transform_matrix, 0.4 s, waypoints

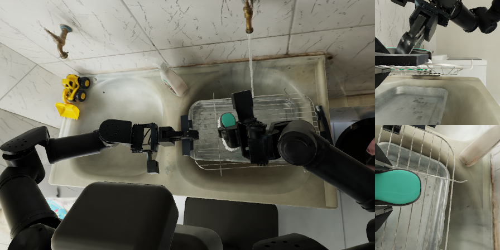R 350 -99 124, 39 43 -81, 30 -90 -33, 50. L 330 23 124, 9 -99 -11, 0 11 -99, 15. Camera 145 -196 867, 27 30 -91, 8 -95 -29
right matrix: 0.870 0.301 0.391 0.350 0.118 -0.896 0.428 -0.099 0.479 -0.326 -0.815 0.124; gripper: 0.050
left matrix: -0.996 0.005 0.094 0.330 -0.093 0.108 -0.990 0.023 -0.015 -0.994 -0.107 0.124; gripper: 0.015

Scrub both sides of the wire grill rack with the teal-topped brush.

right matrix: 0.851 0.366 0.377 0.343 0.185 -0.880 0.438 -0.058 0.492 -0.303 -0.816 0.134; gripper: 0.001
left matrix: -0.996 0.004 0.094 0.330 -0.093 0.107 -0.990 0.023 -0.014 -0.994 -0.106 0.124; gripper: 0.000
